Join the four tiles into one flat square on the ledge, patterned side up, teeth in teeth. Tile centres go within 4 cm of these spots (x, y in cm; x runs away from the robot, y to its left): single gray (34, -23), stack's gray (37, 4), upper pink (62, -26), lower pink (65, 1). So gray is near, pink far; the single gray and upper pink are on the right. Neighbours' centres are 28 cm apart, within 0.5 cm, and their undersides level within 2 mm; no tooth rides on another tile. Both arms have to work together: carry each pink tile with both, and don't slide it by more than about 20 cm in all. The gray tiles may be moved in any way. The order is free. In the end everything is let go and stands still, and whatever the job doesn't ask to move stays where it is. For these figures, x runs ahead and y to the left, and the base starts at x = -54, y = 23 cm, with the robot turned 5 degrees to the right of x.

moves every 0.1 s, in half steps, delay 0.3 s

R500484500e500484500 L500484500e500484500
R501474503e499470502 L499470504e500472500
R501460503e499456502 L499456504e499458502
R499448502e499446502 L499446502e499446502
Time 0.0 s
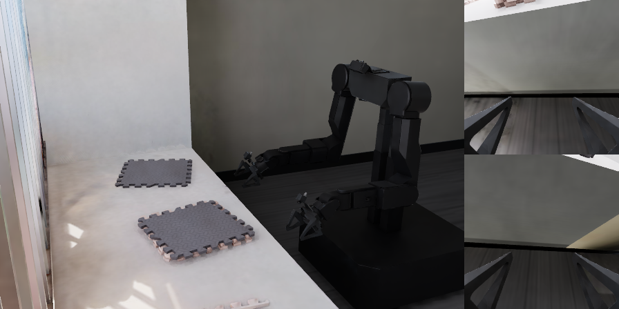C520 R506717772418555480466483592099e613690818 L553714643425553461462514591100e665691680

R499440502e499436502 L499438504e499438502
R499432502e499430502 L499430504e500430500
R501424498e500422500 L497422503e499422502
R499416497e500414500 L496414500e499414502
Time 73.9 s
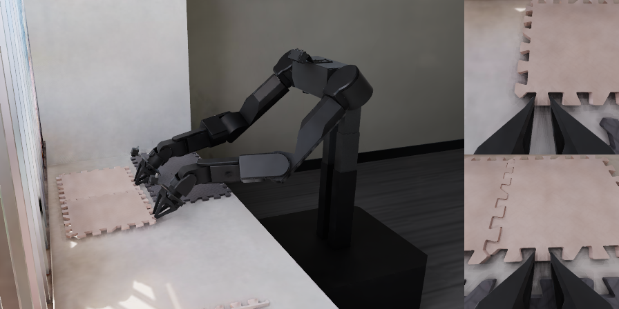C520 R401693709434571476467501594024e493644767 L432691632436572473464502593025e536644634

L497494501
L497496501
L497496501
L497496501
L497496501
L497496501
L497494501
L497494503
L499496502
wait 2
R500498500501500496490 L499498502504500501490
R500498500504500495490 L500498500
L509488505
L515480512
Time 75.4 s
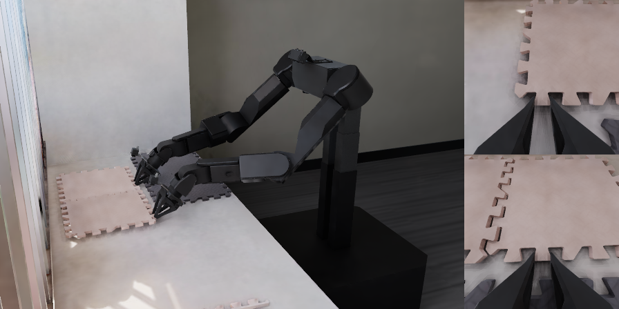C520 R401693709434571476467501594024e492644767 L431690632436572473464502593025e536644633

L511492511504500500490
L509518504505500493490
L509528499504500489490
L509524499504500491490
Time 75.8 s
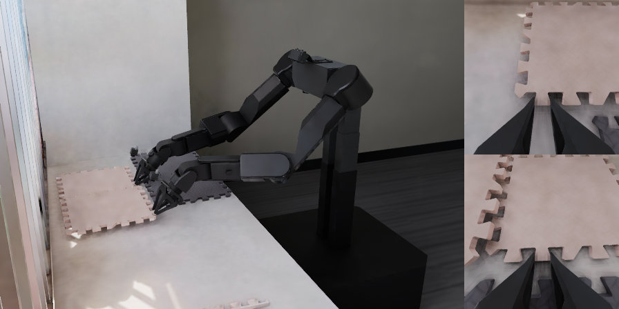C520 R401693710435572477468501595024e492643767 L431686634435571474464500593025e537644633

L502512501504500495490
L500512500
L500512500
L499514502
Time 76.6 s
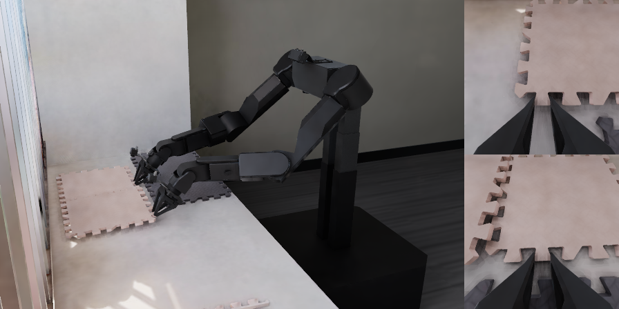C520 R400693710435573478468500595024e492643767 L431688632438574475464501593025e536642633

L501514503
L501514503
L504516506
L510518508
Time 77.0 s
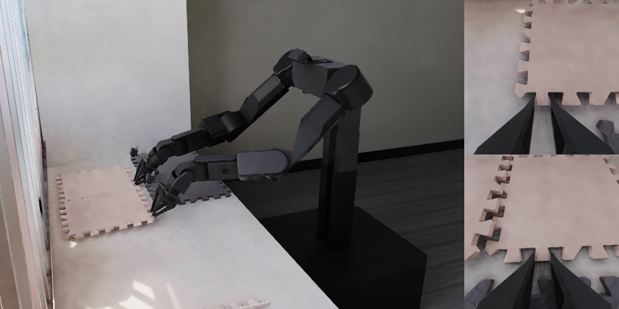C520 R400693710435573478468500595024e492643767 L430688632438574475464501593025e534641633

L513520511
L515516512
L518522513
L518524513501502498490
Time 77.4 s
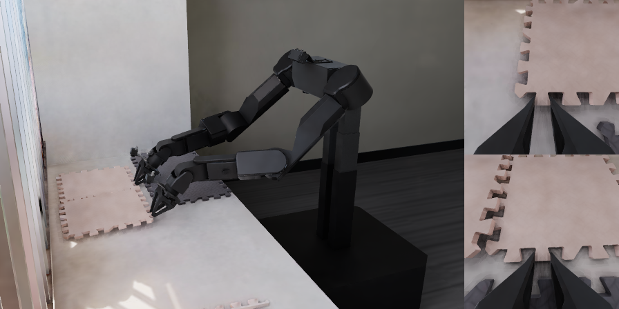C520 R400693710435573478468500595024e492643767 L429688631438574475463501593025e534641633

L512524509
L507524503
L503522497
L502522494499498497490
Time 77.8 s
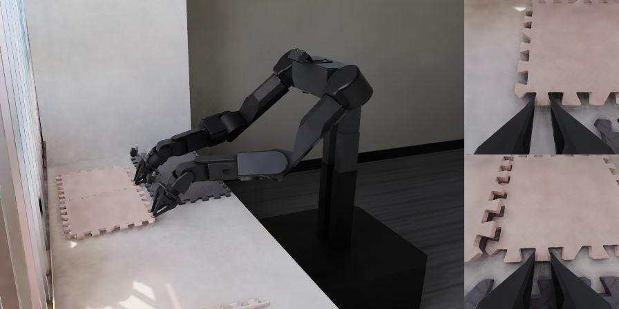C520 R400693710435573478468500595024e492643767 L430689633438574476463500593025e535642634

L505522498
L507520503e496494499
L509518504e499494497
L506512500
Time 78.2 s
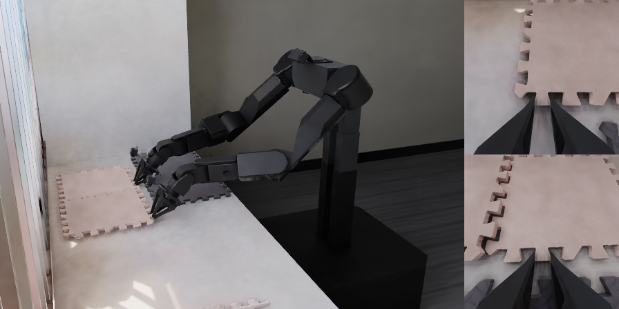C520 R400693710435573478468500595024e492643767 L430690632437573475464501593025e534642634

L510514497
L510514495
L510514497
L506510496
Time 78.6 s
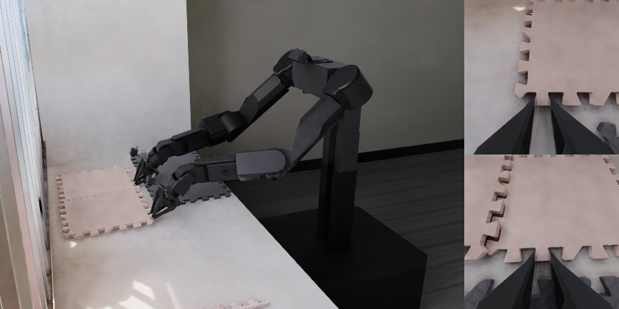C520 R400693710435573478468500595024e492643767 L429691633437573475463500593025e534641634

L506510496
L506508496
L505504498
L503504497
L503502499
L503502497
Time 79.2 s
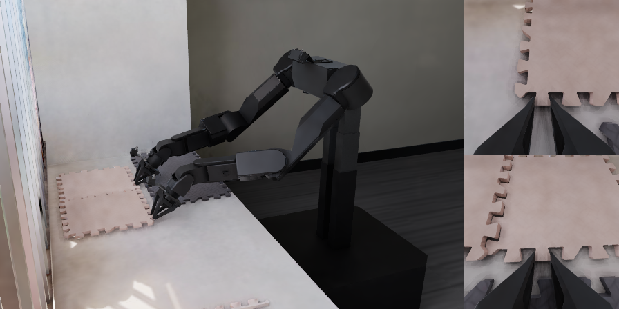C520 R400693710435573478468500595024e492643767 L430691633438574475463501593025e534641634

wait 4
R500496500 L502494501
R500496500501500498490 L500484500
R500496500 L504478501
L505476504
L503478508498502506490
L503480510497502507490
R499496502 L504482512497502507490
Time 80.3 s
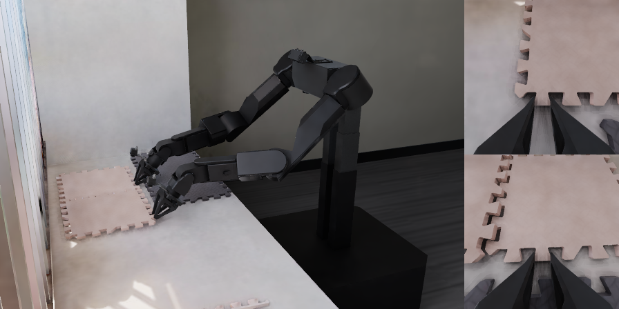C520 R401693710435573478468500595024e492643767 L431691632439576475463501593025e534641633

L499482515498504506490
R499496502 L494484515498504506490
R497496501 L491486514498504506490
R497496501 L491486512500504504490
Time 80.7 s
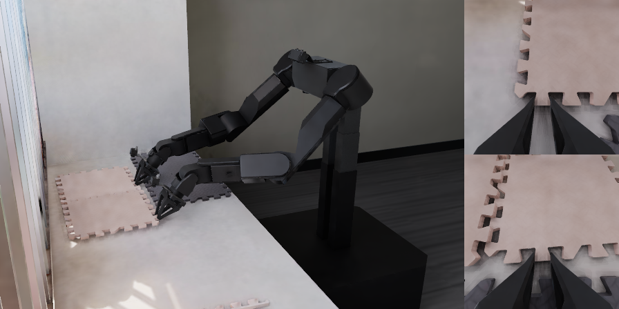C520 R401693710436573478467500594024e492643767 L434691632439575473461501592025e537643631

R499496502 L491486512
L491484512
R499496502 L491484512
R497496501 L491484512
